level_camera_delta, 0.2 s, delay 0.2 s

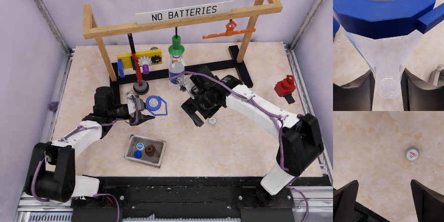R 109 820 434, -23 93 27, 71 -2 70, 77. L -89 812 449, 95 24 22, 17 22 -96, 34. Camera 960, -3 87 49, 100 4 0

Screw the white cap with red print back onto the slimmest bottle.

R534530518479499482501 L500500500500500500466
